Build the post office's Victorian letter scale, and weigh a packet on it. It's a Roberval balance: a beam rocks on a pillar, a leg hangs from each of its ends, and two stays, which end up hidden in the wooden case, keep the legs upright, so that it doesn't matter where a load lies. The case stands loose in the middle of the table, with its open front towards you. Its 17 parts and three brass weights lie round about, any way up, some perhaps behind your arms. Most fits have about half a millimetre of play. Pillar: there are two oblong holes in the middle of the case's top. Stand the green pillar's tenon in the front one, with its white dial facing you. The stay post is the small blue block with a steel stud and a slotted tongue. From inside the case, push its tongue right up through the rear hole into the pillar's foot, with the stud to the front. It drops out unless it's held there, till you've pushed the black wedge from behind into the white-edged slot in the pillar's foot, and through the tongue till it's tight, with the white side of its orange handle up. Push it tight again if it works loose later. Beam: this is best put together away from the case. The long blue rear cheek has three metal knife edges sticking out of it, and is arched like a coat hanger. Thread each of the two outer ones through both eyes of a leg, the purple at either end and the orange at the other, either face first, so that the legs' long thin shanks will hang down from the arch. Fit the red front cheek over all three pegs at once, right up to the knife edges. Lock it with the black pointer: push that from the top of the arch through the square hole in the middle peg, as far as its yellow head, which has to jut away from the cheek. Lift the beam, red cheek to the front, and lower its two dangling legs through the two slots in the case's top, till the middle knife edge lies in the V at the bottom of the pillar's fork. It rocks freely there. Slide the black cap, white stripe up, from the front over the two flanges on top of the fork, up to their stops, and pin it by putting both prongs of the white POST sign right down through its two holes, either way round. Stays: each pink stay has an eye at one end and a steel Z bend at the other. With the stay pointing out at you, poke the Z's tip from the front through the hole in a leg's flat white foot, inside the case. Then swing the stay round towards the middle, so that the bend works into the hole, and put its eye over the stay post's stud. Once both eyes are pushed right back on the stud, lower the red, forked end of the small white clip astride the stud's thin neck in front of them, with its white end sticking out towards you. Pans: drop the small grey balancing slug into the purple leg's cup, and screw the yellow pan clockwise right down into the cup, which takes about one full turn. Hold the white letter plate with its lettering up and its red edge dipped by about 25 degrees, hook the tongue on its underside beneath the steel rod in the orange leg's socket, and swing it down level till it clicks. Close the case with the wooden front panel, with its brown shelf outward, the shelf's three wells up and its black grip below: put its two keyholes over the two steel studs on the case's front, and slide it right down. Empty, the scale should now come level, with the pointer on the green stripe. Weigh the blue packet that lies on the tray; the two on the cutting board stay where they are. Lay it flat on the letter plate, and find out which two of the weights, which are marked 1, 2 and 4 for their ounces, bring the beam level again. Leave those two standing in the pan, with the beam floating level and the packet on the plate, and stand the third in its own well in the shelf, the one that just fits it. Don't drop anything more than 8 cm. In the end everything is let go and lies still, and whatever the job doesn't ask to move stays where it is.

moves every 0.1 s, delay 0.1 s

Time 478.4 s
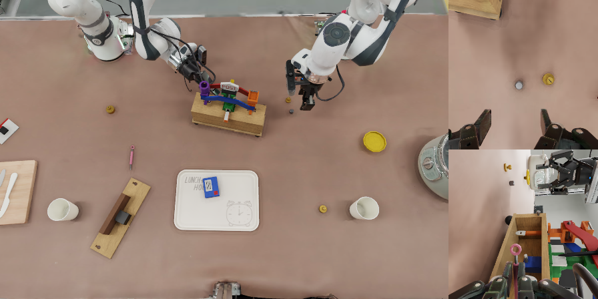C569 R491741400573516434512401489008e424613465 L572738388498600498500502600060e626592457

L504511501502500497500
L504511501502500497500
L504511501502500497500
L504511501502500497500
L504511501502500497500
L504511501502500497500
L503510500502500498500
L502507499
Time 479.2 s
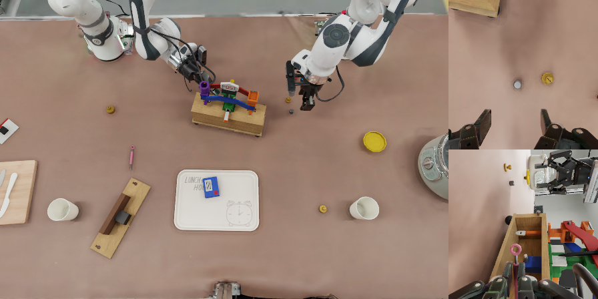C569 R491741400573516434512401489008e424613465 L573739389499600499500501600060e625592456

L499503498
L498500497
L497498497
L497498497
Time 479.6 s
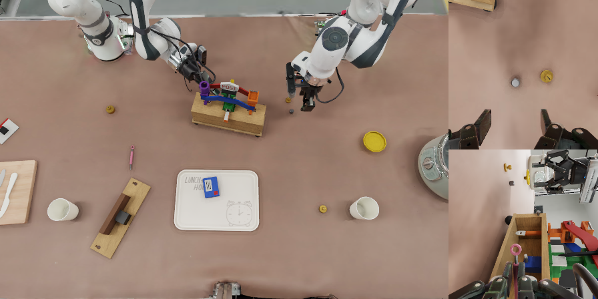C569 R491741400573516434512401489008e424613465 L574741389500600500499500600060e624592455

L497498497
L497498497
L497498497
L497498497
L498499498
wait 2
